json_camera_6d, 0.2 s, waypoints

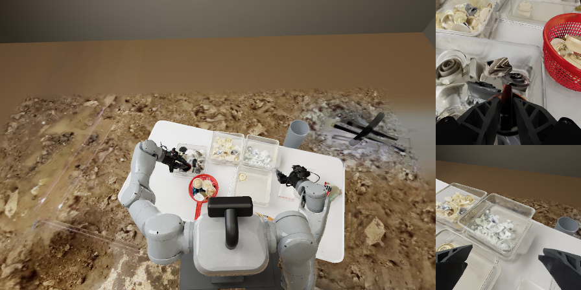R 340 124 1175, -22 -38 90, 96 -23 14, 79. L -184 116 1355, 73 36 58, 0 85 -53, 13. Camera 1302, -2 -50 -86
{"right": {"position": [0.340, 0.124, 1.175], "rotation": [-0.156, -0.893, -0.421, 0.963, -0.232, 0.136], "gripper": 0.079}, "left": {"position": [-0.184, 0.116, 1.355], "rotation": [0.686, -0.384, -0.618, -0.001, 0.849, -0.529], "gripper": 0.013}}

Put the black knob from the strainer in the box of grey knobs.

{"right": {"position": [0.340, 0.124, 1.175], "rotation": [-0.156, -0.893, -0.421, 0.963, -0.232, 0.136], "gripper": 0.079}, "left": {"position": [-0.181, 0.120, 1.363], "rotation": [0.686, -0.381, -0.620, 0.000, 0.852, -0.524], "gripper": 0.000}}
